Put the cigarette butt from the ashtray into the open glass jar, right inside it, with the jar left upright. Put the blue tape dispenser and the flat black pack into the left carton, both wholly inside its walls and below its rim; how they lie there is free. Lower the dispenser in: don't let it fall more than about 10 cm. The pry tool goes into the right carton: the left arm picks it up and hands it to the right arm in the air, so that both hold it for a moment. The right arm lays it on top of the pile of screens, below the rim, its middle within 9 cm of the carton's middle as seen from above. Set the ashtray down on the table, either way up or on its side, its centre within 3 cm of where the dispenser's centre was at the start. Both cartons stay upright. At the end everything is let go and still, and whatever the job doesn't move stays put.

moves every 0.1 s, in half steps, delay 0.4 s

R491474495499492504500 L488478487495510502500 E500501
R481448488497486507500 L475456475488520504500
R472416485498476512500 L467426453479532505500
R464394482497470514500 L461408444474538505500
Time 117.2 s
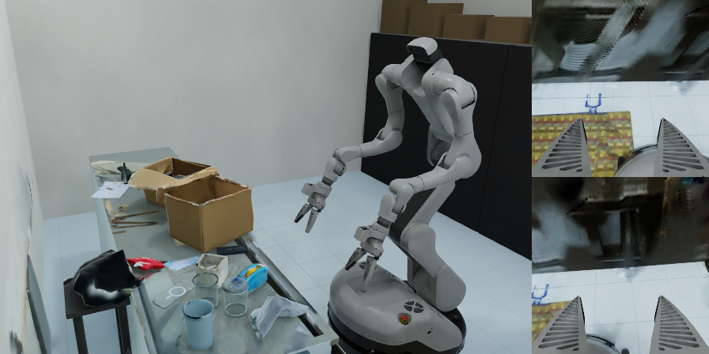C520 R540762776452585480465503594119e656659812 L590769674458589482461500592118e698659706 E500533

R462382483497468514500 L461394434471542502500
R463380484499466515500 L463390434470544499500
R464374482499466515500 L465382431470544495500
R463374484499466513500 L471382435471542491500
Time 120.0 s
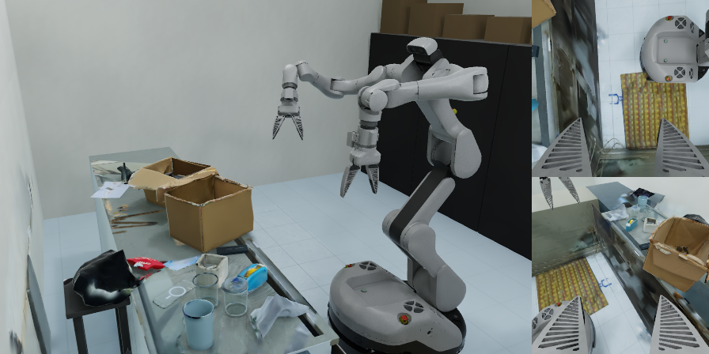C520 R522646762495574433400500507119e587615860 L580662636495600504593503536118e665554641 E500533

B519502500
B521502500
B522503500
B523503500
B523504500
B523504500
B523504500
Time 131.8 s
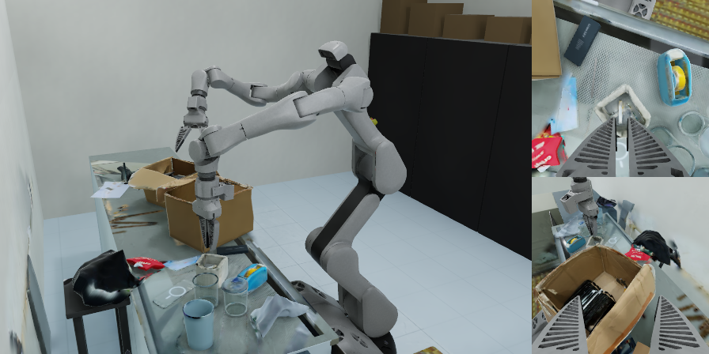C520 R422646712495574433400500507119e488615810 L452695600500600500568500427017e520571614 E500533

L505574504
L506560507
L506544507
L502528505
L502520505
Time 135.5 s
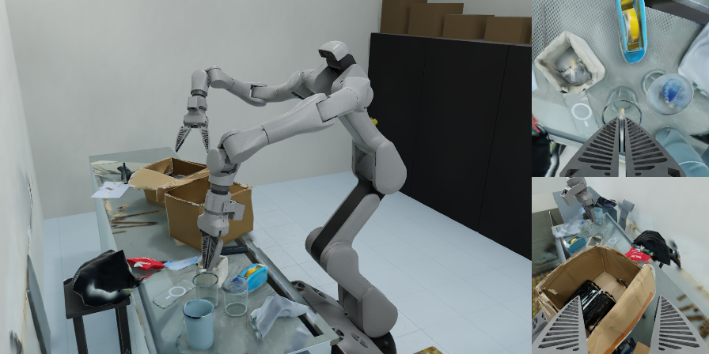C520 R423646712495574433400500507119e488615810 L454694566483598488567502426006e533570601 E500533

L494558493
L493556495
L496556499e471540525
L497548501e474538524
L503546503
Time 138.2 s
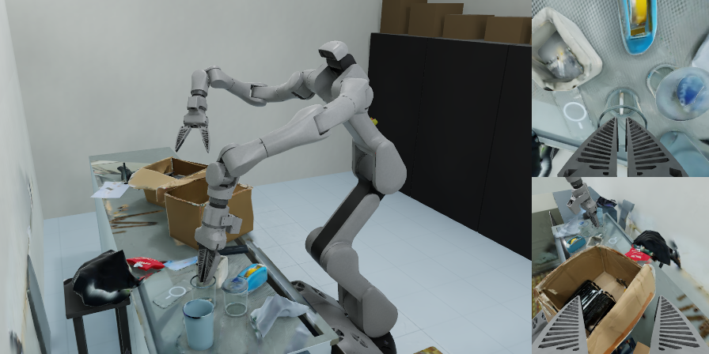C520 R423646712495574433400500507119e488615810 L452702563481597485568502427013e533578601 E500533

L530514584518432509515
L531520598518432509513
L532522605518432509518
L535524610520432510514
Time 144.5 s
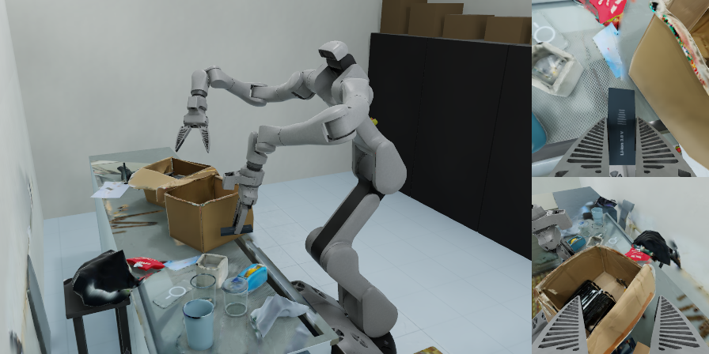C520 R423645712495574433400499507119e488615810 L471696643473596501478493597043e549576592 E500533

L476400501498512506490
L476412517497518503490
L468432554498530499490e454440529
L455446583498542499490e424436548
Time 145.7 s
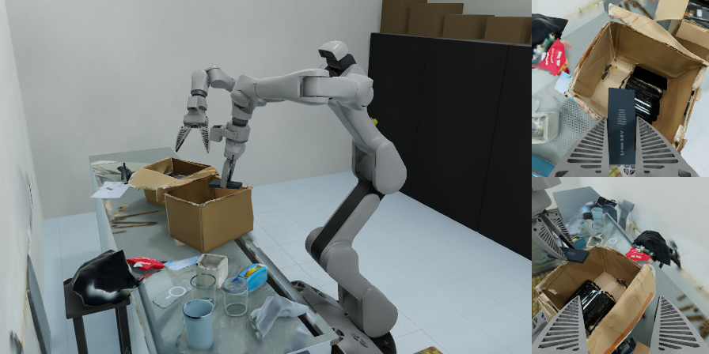C520 R423646712495574433400500507119e488615810 L459663669478597514530493595043e533551607 E500533

L494510536502518501490
L501508515e494496510
L495502502e498490506
L487490506
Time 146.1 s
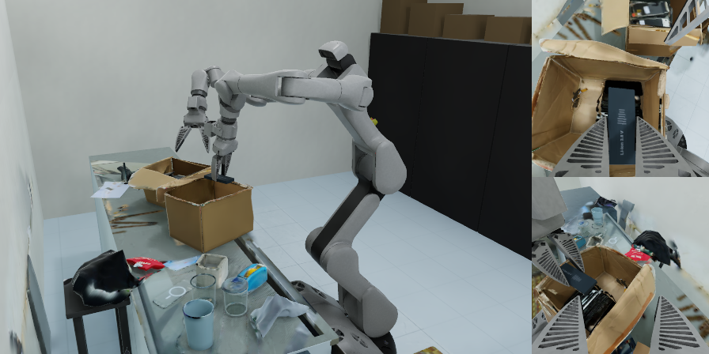C520 R423646712495574433400500507119e488615810 L451664689482596522560493580043e520553620 E500533

L490494505
L492496505
L493498502
L496498500
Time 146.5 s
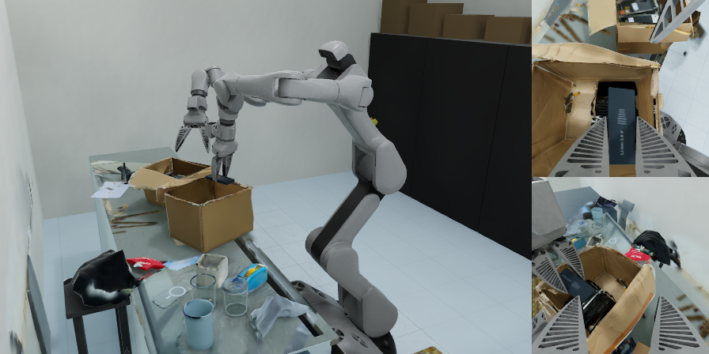C520 R423646712495574433400500507119e488615810 L452666692485596523564492577043e518554622 E500533

hold
hold
hold
hold
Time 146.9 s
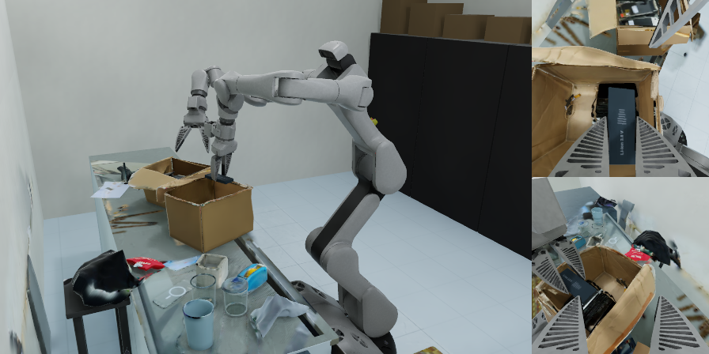C520 R423646712495574433400500507119e488615810 L451665692483596523564492577043e518555622 E500533

L500526500
L500550500
L504584501499502497490
L506606502e481550505
L509618504e483560506
L505616504
L507610505
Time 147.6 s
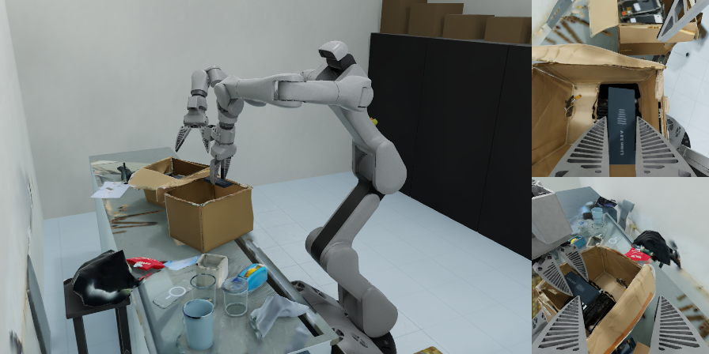C520 R423646712495574433400500507119e488615810 L450673692482596523565494576043e516559623 E500533

L509602505
L507574505
L507554505
L504540501
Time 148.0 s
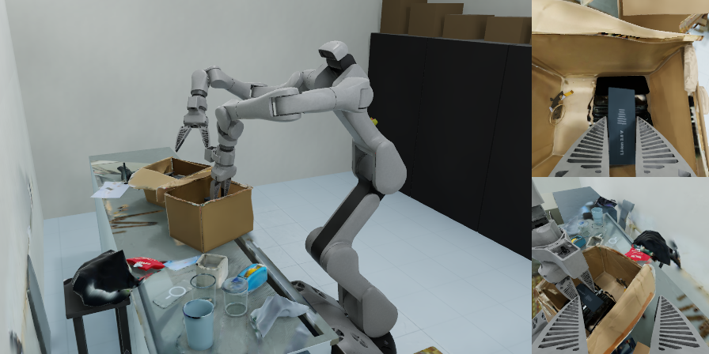C520 R423646712495574433400500507119e488615810 L450693692483596522565494576043e513569624 E500533

L506536500e501532498
L504522501500498500518e501524496
L510514497501498498518
L506506496501500498514
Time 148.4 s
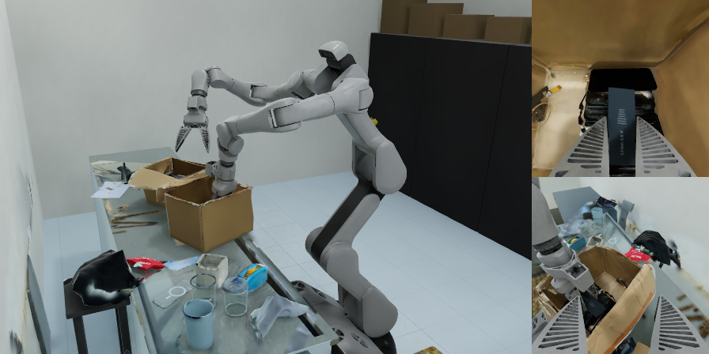C520 R423646712495574433400500507119e488615810 L450707692483596523565493576043e512577626 E500533

L505506498
L503506497
L501504496
L501504496
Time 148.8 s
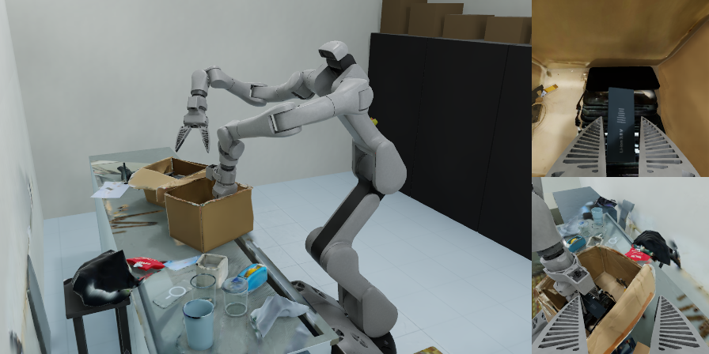C520 R423646712495574433400500507119e488615810 L451710693483596523565493576058e512581625 E500533

hold
hold
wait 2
L500472500
L501444498
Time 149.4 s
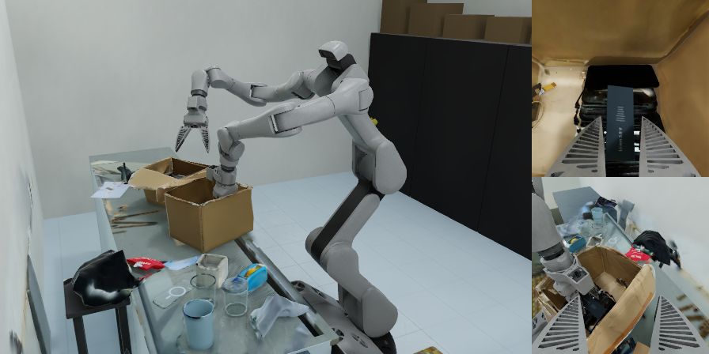C520 R423646712495574433400500507119e488615810 L451710693483596523565493576059e512580625 E500533

L502406484
L507384471
L506374457
L509374450
L514380437498494499500
L519386428499490497500
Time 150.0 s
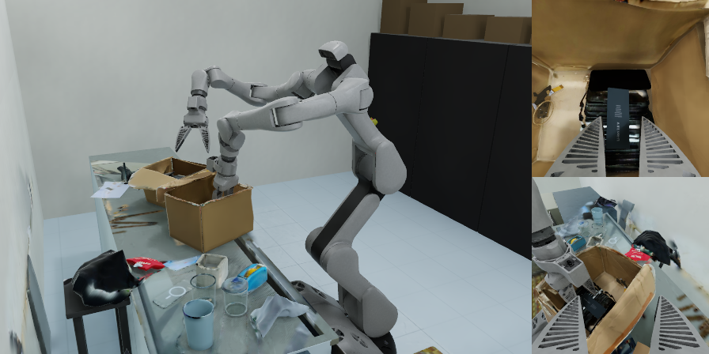C520 R423646712495574433400500507119e488615810 L452698692484596524565492576059e514573622 E500533

L525420402498480495507
L532450384499470491507
L538486373498460489510e563466458
L536508373498456489507e559476463
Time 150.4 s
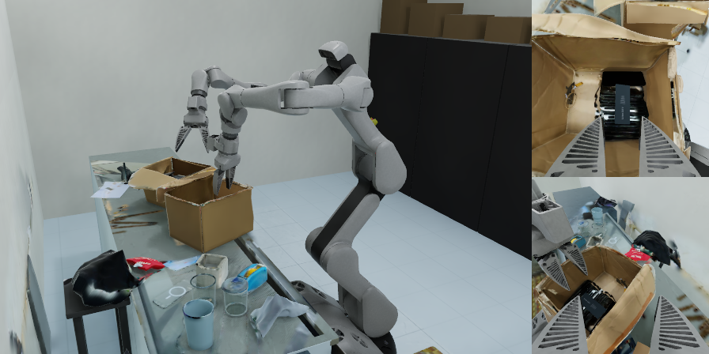C520 R423646712495574433400500507119e488615810 L456671680484596523562491578059e524558613 E500533

L527514380499452491507
L530524383500448489505
L531530381499444487505
L530534383498440489500
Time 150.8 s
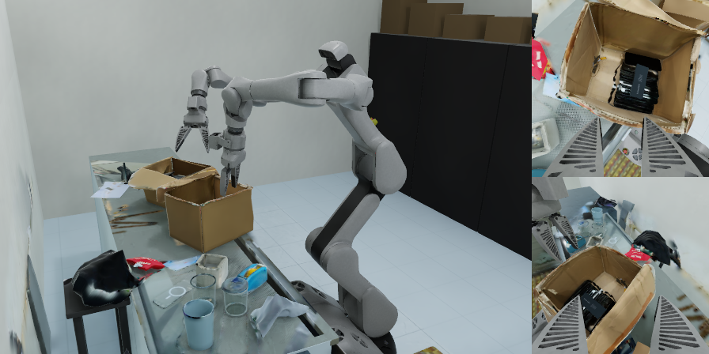C520 R423646712495574433400500507119e488615810 L465668656488598518539488591069e535552604 E500533

L530538385495436490500
L530540385496434488500
L530540385495436490500
L530542383493434491500
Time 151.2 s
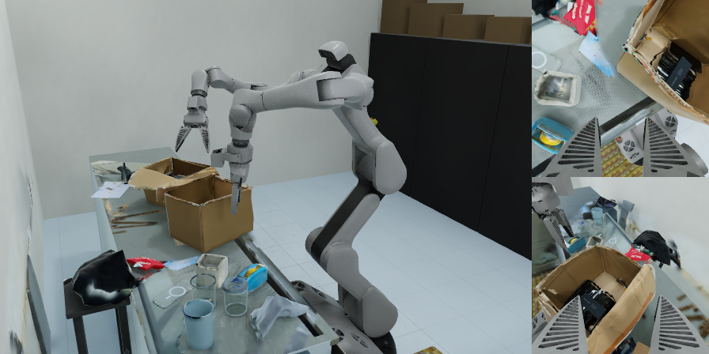C520 R423646712495574433400500507119e488615810 L472675635491599513504487599074e543553599 E500533

L533544388493434491500
L532544390492436493500e514510491
L527536414495450496500e506504496
L508516435494464500500
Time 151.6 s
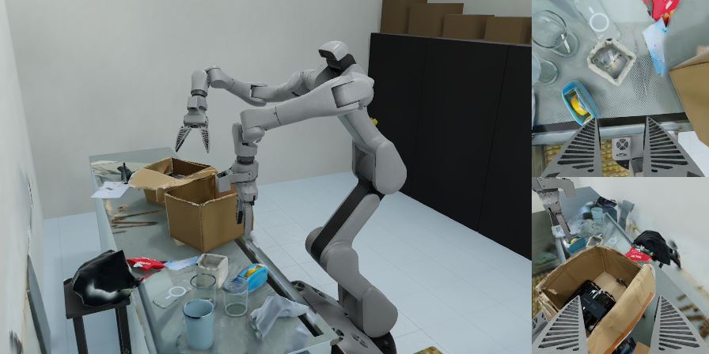C520 R423646712495574433400500507119e488615810 L480685611496600506458493591074e550556594 E500533

L499506470498482499500
L499500491
hold
L498500506
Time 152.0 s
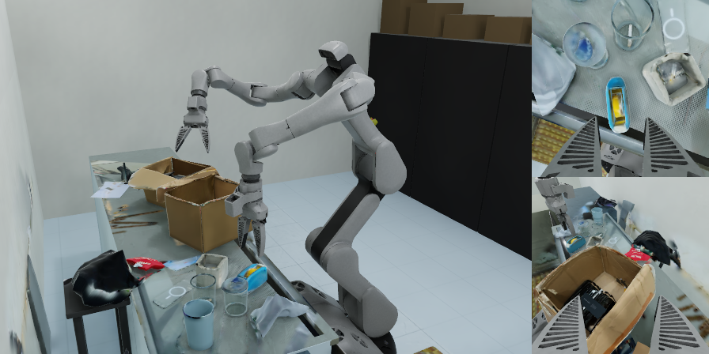C520 R423646712495574433400500507119e488615810 L487694590500600500424500565074e553559593 E500533

L498500506
L498498506
L498498506
hold
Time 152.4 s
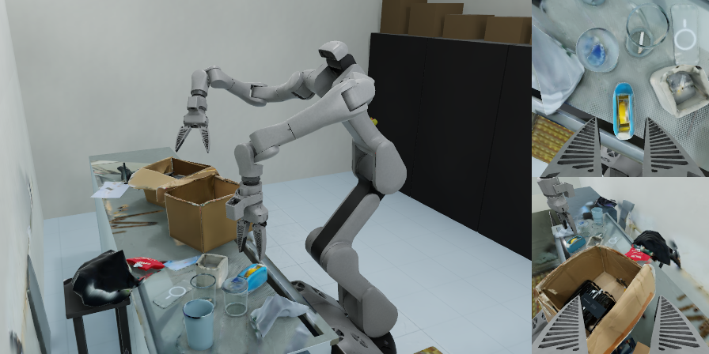C520 R423646712495574433400500507119e488615810 L487694588500600499422500563074e553559592 E500533

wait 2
L502524507491498507500
L504548512484496513500
L506568513483494517500
L503578510483494517500
L504576506491496507500
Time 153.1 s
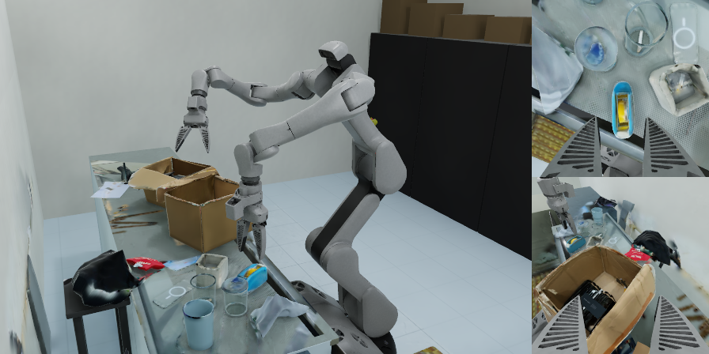C520 R423646712495574433400500507119e488615810 L487696589499600497423501563074e554560592 E500533

L501568498e463526507
L497552490
L499538491
L500524494
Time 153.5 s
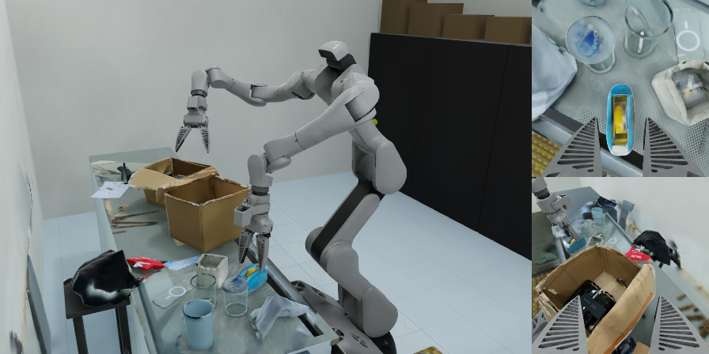C520 R423646712495574433400500507119e488615810 L487708591489599487421499561074e557564590 E500533

L500516496
L498508495499500502460
L498504495499500502460
L500502496500498500471
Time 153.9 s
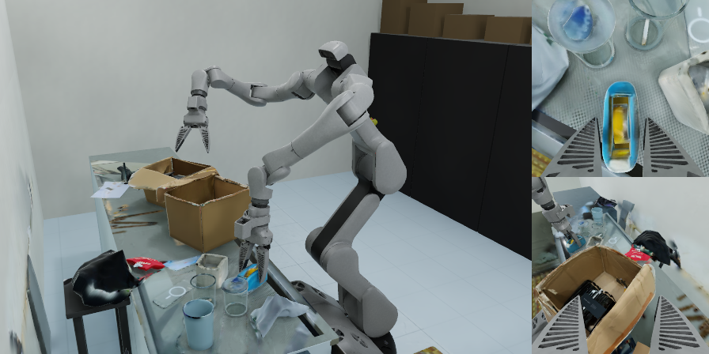C520 R423646712495574433400500507119e488615810 L487718590490599486421500561074e551568591 E500533

L500502496500498500472
L500502496498500499472
L501502496
L501502496
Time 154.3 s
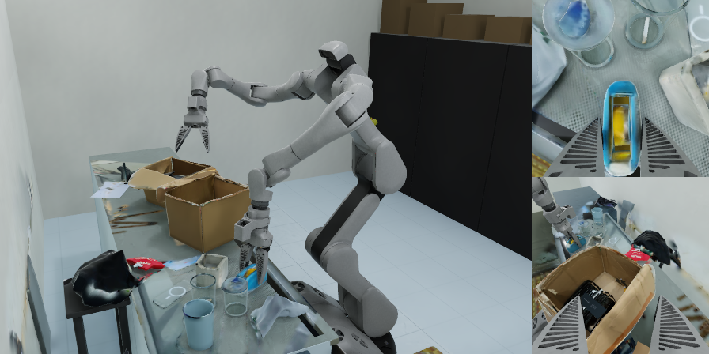C520 R423646712495574433400500507119e488615810 L486718590489598487421499561064e551569591 E500533

L500500496
L500500496
hold
hold
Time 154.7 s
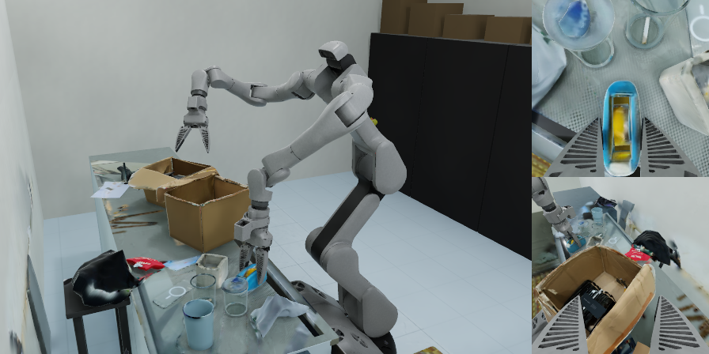C520 R423646712495574433400500507119e488615810 L486718590489598486421500561064e551568591 E500533

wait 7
L499476502
L495450507
L479418533501506503490
L468402556504510501490
L461394568504514501490
L461392568502516501490
L460396577503522499490
L457398578501528498490
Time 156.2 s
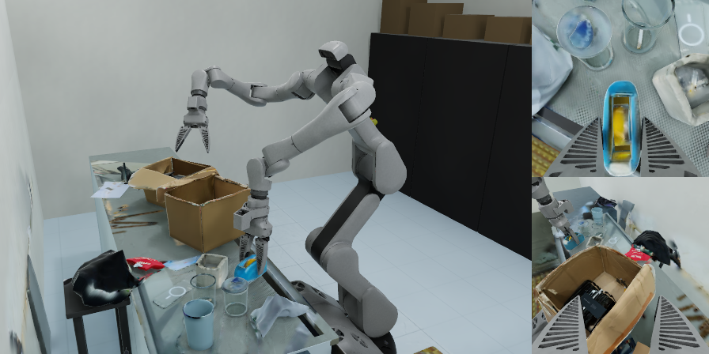C520 R423646712495574433400500507119e488615810 L485705595490599486422501563064e554563592 E500533

L457406582501536498490e466430538
L458410587501542498490e460426547
L451410588501550498490
L449416592503556499490
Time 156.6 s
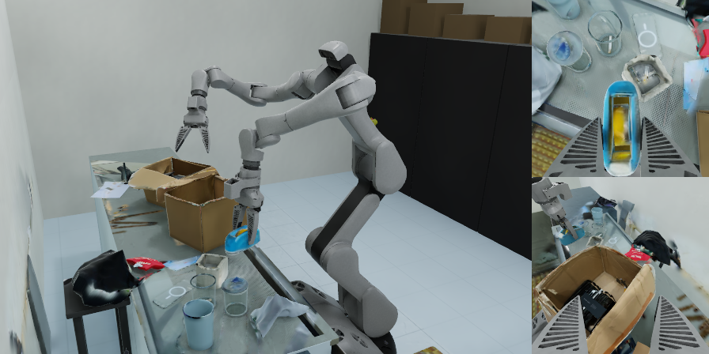C520 R423646712495574433400500507119e488615810 L478685609489599489432501573064e552552595 E500533

L456432597503560497490
L457440601503562497490e442452572
L454458607501566498490e435464580
L449466609499568502490
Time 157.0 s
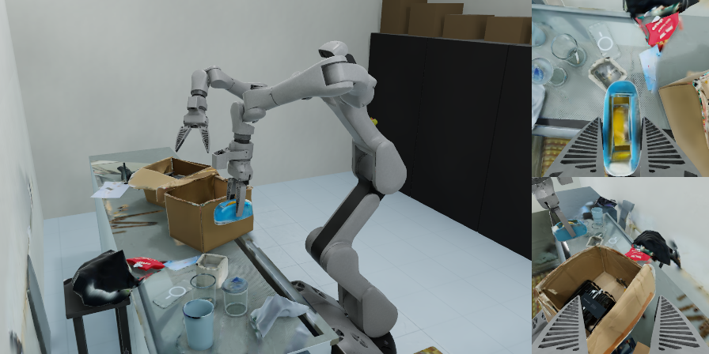C520 R423646712495574433400500507119e488615810 L470670625488599493455501589064e545542603 E500533

L455490616500568500490
L460510613501568498490
L465522613503566499490
L471532609503562499490
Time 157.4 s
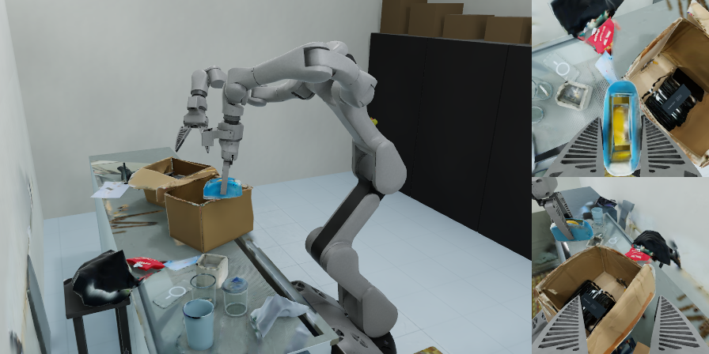C520 R423646712495574433400500507119e488615810 L459658646486599500499499600064e534536616 E500533

L483532588501548498490e454534547
L496530567501534496490e469514546
L496508537500518500490
L502500516
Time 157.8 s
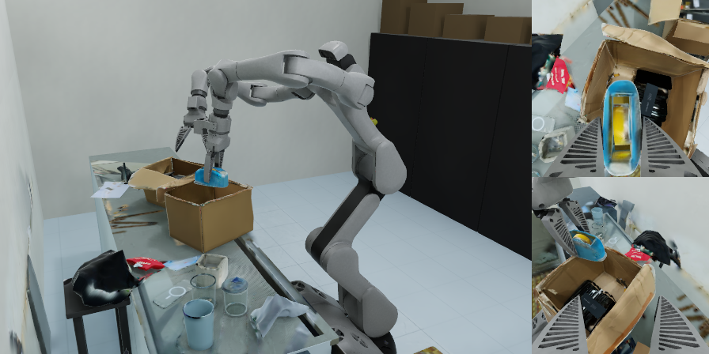C520 R423646712495574433400500507119e488615810 L446657668484598508546501589064e522541626 E500533

L502498505
L503498503
L503498503
L503498503
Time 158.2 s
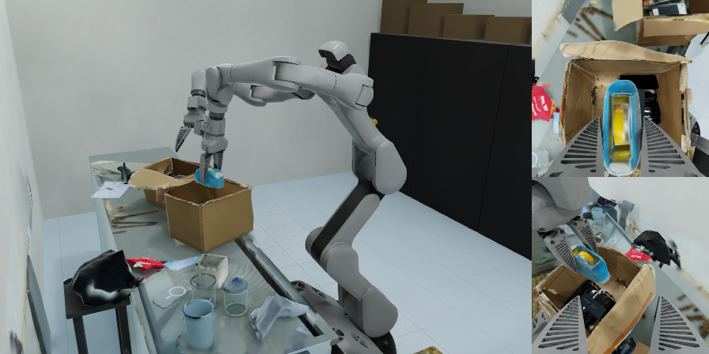C520 R423646712495574433400500507119e488615810 L444662679486598511563501578064e516545633 E500533

hold
hold
hold
hold
hold
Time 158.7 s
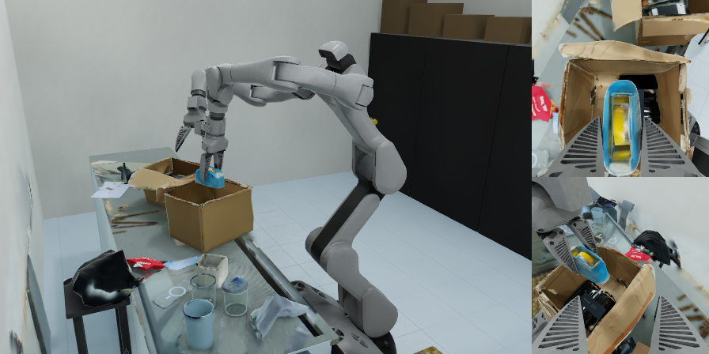C520 R423646712495574433400500507119e488615810 L444662679486598511563501578064e516546633 E500533

hold
L500524500
L499548502501502498490
L500586500
L502608501e479542511
L504620501e476550512
L496612509
L502610507
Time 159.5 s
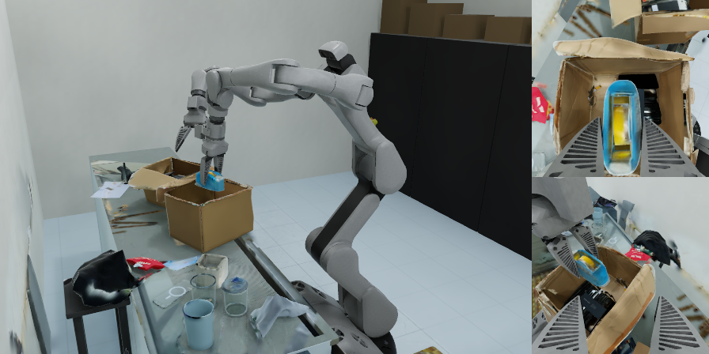C520 R423646712495574433400500507119e488615810 L444669680486598511564500577064e514550633 E500533

L504604501
L501576503
L503554503
L501540503
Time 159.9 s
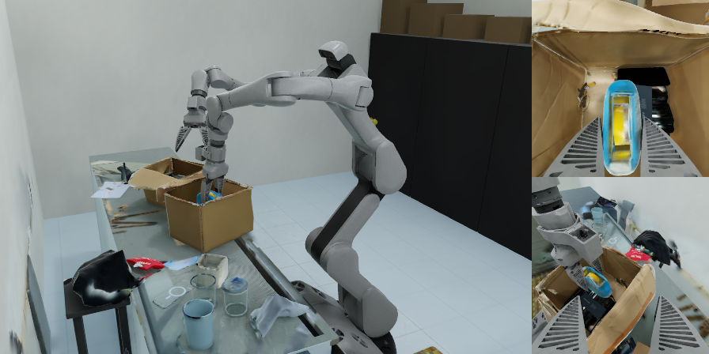C520 R423646712495574433400500507119e488615810 L444692679487598511564500577064e510560634 E500533

L502536501
L499522502500500500514
L499512502500500500508
L498506499500500500506
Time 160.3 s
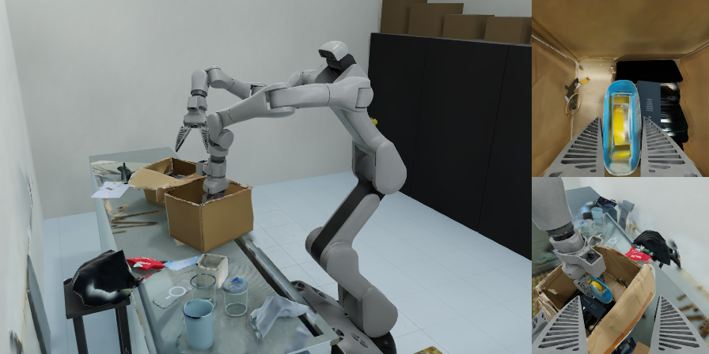C520 R423646712495574433400500507119e488615810 L444704680487598511564500577064e508567635 E500533

L500504500
L501504498
L501506498
L501504498
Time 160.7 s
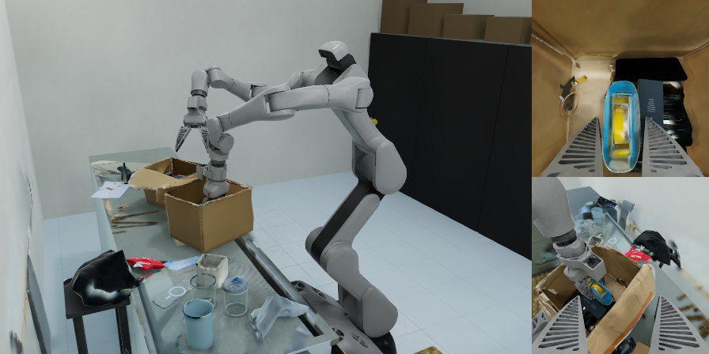C520 R423646712495574433400500507119e488615810 L444706680487598512563499577070e508569636 E500533

L500502500
hold
hold
hold
hold
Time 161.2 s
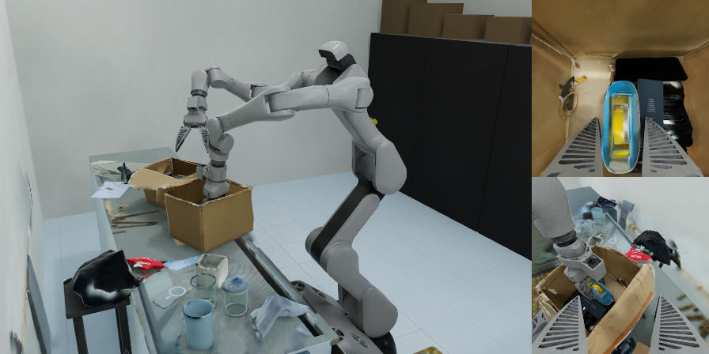C520 R423646712495574433400500507119e488615810 L445707680487598512564499577070e508569636 E500533

L498474499
L498448499
L500410496
L500384489
L500372477
L504372467
L511380449499490497500
L517388434500480496500
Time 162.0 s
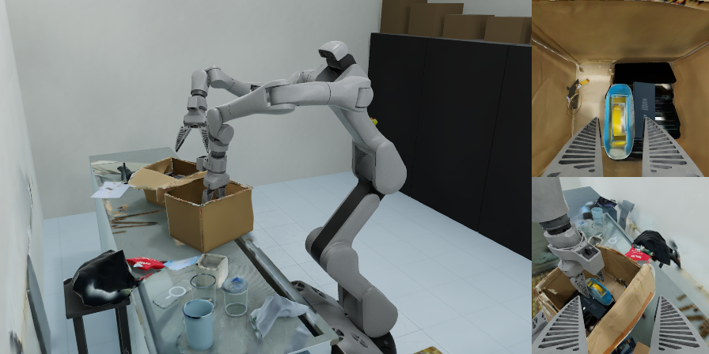C520 R423646712495574433400500507119e488615810 L445695680487598512564499577070e510562634 E500533

L522428404500464494486
L528464382501450492486
L532490373499440491483e539468466
L526498377499438491490e536472473
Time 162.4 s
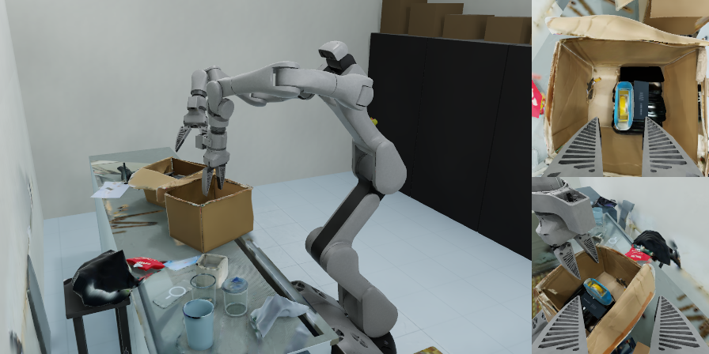C520 R423646712495574433400500507119e488615810 L447671673488599511560498580070e516548629 E500533

L517512389500436496486
L520534394498434493491
L515568418498438493490
L507592443498440495495
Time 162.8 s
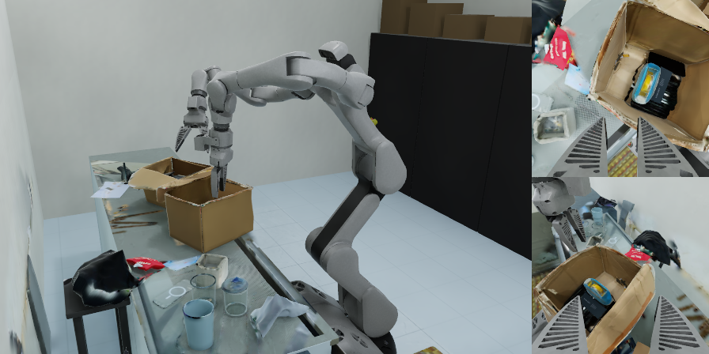C520 R423646712495574433400500507119e488615810 L456667647494600507522495597045e524542622 E500533

L506614474498450495500
L503622497498460495500e475584482
L503626510500466496500e474596484
L509632510500466494500
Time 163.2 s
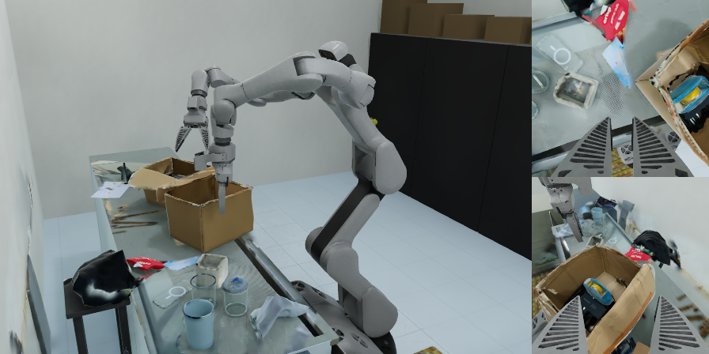C520 R423646712495574433400500507119e488615810 L460680630496600503475496597031e525547617 E500533

L506602511500474496500
L503574514499482497500e491568495
L501538509501490498500e500544489
L511522498501496496500
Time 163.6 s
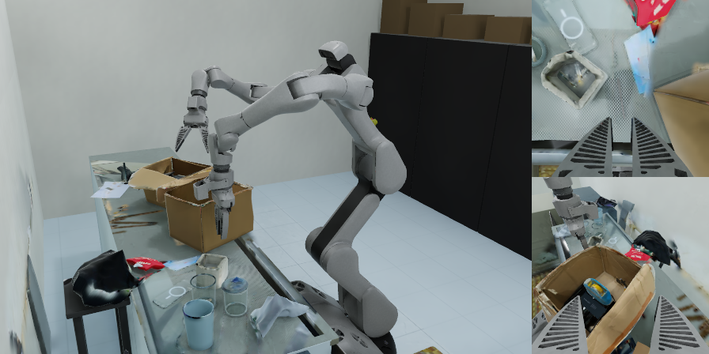C520 R423646712495574433400500507119e488615810 L459704629499600500451499587031e521561615 E500533

L503504497
hold
hold
hold
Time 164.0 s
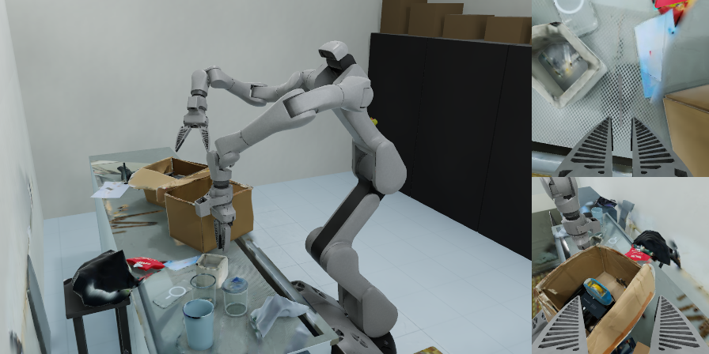C520 R423646712495574433400500507119e488615810 L459713631500600500444500583031e518570616 E500533

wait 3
L499522504502496501495
L498542506502494501495
L499544504500496500495
L499536502498498499495e503540493
L498526499499498502495e507536488
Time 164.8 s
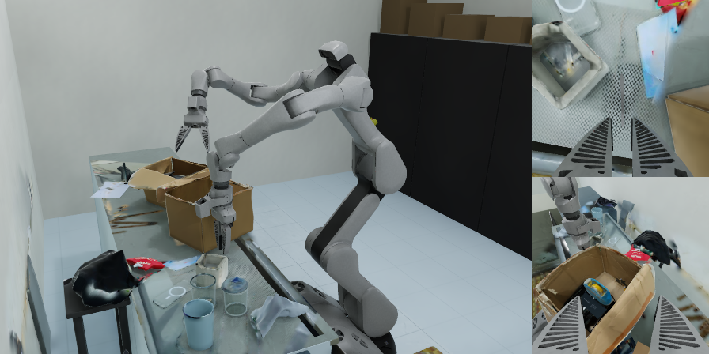C520 R423646712495574433400500507119e488615810 L460714631500600500444500583030e518572616 E500533

L512528492501498498495
L504516495500500500495
L501510498500500500495
L500508500
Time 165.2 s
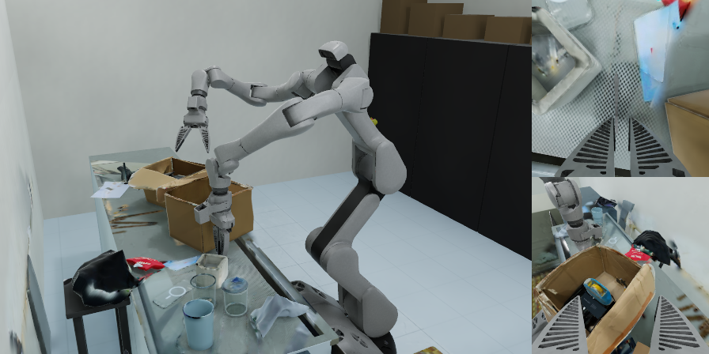C520 R423646712495574433400500507119e488615810 L459722632500600501442499582021e517578616 E500533

L499508497e505516491
L499506497e505516491
L508508495
L507506494
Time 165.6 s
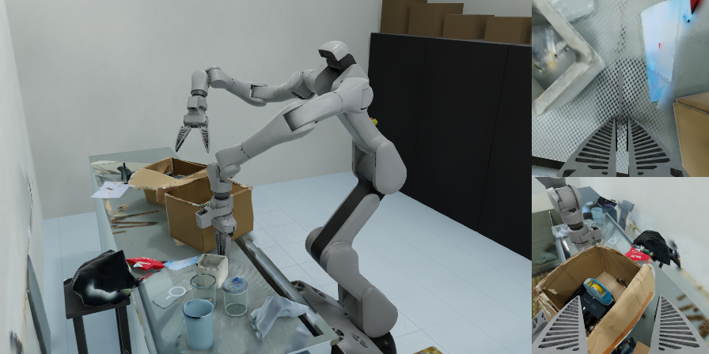C520 R423645712495574433400499507119e488615810 L460723631500600501442499581016e518580615 E500533

L507506494
L507504494
L507504494
L507506494
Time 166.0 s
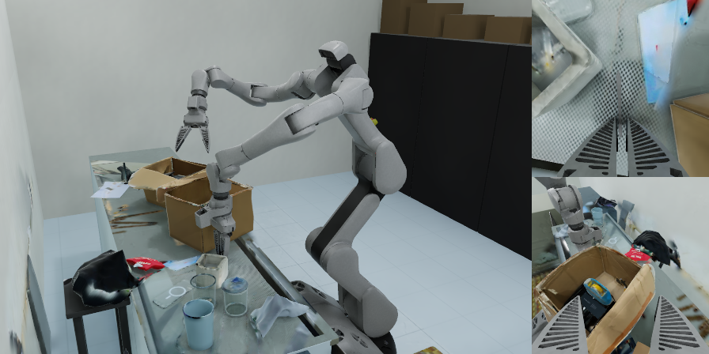C520 R423645712495574433400499507119e488615810 L458723632499600501442498581015e519581615 E500533

L507506494
L507504494
L507504494
L507506494
L506506496
L506504496
L507504494498500499495
L507506494498500499495
L505504498498500499495
L504504500498500499495
L503504499500500500495
L502504501501500498495
L502504501501500498495
L502504501500500500495
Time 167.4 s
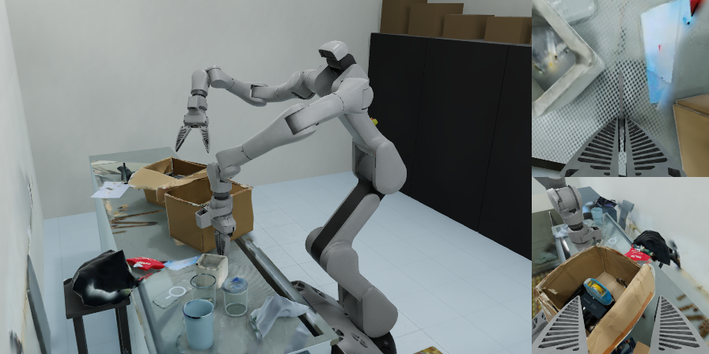C520 R423645712495574433400499507119e488615810 L459724631499600500442500581007e519581615 E500533

L502504501500500500508
L502504501
L502504501
L502504501
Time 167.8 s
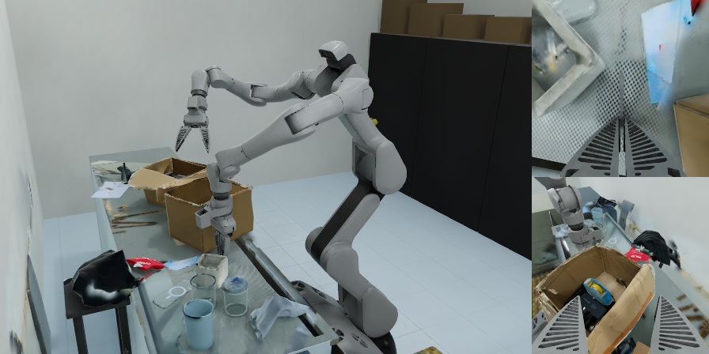C520 R423645712495574433400499507119e488615810 L459724631500600500442500581006e518581615 E500533

L502504501
L502504501
L502504501
L502504501
